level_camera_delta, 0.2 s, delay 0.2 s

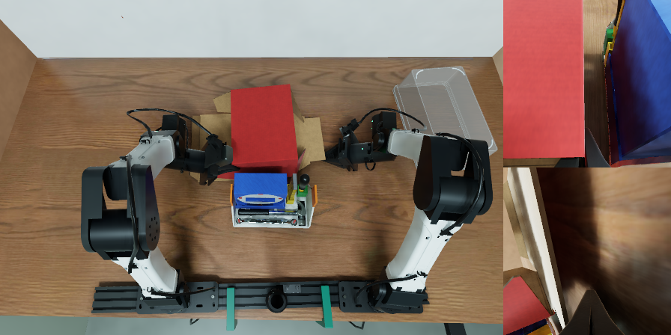R 202 810 354, -82 55 14, 54 83 -11, 0. L -56 726 288, 88 47 2, 4 -3 -100, 2. Camera 820, -2 93 37, 100 2 0

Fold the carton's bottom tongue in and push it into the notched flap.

R491496500500500498500 L499503495502501497498
